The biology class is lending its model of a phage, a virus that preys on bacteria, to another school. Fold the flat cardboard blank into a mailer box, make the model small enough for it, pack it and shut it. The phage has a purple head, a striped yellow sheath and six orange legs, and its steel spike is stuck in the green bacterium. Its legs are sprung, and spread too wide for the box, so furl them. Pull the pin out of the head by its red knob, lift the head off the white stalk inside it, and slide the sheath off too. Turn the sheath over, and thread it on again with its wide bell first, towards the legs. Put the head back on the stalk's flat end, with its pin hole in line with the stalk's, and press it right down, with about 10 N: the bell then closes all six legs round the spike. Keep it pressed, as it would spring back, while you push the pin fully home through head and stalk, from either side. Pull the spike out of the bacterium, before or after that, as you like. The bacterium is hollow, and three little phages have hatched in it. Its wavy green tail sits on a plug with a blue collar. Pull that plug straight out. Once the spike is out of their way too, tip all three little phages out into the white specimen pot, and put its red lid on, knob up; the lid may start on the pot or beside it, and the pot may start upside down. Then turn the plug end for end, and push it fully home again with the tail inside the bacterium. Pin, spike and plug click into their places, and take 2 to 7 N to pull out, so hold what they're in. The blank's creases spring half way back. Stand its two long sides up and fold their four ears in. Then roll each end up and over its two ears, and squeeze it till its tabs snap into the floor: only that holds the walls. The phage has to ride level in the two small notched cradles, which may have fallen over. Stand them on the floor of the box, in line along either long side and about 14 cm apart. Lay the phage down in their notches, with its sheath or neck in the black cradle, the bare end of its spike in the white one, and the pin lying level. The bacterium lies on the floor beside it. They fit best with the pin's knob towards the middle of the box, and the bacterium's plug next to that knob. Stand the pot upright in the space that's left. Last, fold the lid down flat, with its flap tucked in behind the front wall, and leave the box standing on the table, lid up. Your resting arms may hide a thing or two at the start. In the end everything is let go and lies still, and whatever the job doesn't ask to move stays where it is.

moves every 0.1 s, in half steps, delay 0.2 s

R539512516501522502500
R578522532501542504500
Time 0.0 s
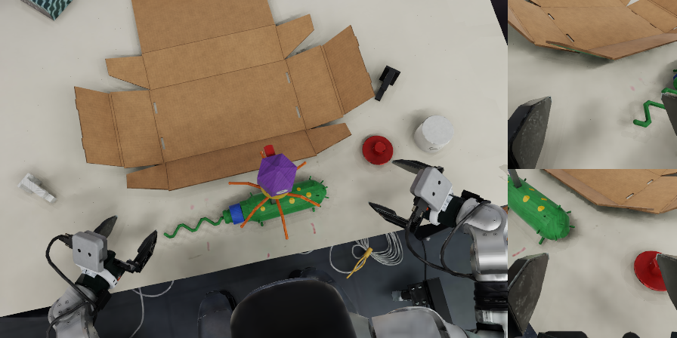C574 R549716304424544547551497586081e582694236 L443722287541534585590473467081e446705208

R609528542503554505500
R617528542501556504500
R617530544503558505500
R617530544503560505500
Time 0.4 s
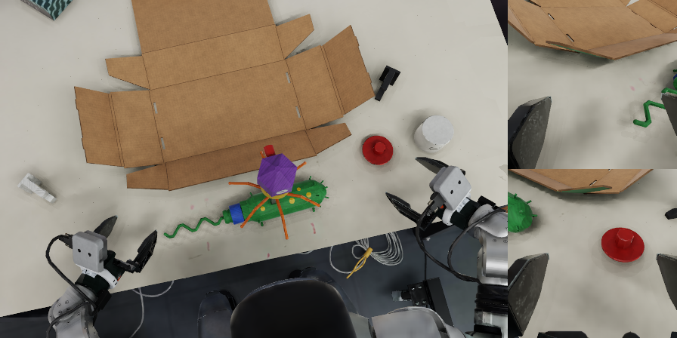C574 R561720309435542564570499572081e580696235 L443722287541534585590473467081e446705208

R589526539501556504500
R561522534501548502500
R535516525500538502500
R525512523500530502500
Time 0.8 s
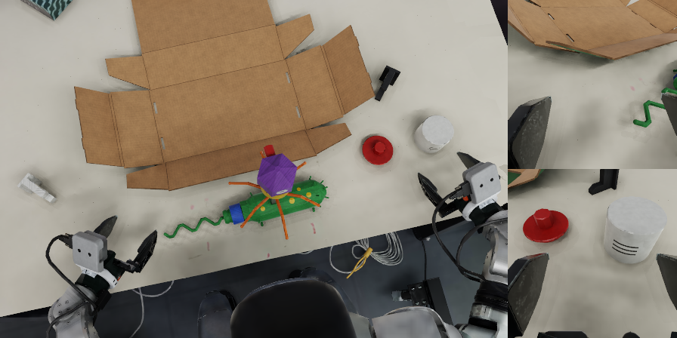C574 R578725316459539582590501544081e578700237 L443722287541534585590473467081e446705208

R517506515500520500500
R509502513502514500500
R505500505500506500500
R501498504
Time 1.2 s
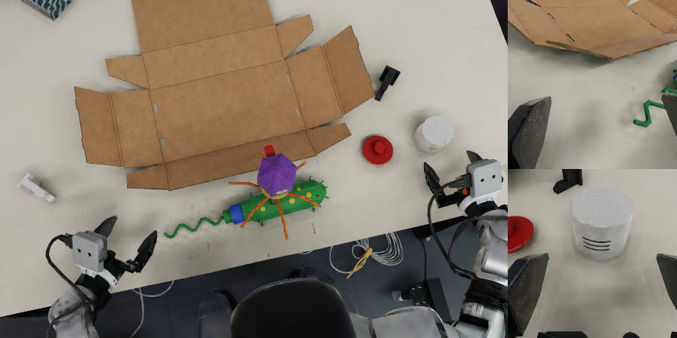C574 R582728319474539588596502528081e576702238 L443722287541534585590473467081e446705208

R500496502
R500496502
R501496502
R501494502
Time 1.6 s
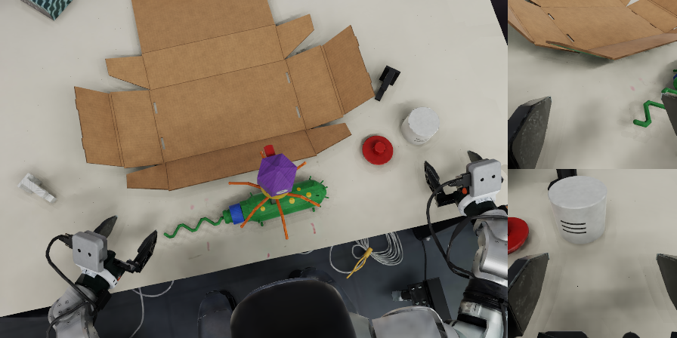C574 R582728320475539589597503526081e575703238 L443722287541534585590473467081e446705208

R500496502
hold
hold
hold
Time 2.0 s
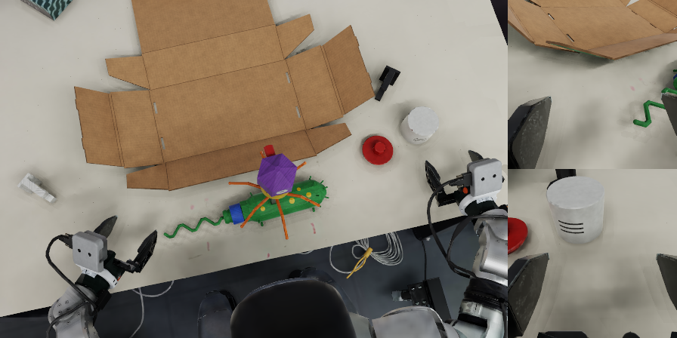C574 R583728320475539589597502526081e575703238 L443722287541534585590473467081e446705208

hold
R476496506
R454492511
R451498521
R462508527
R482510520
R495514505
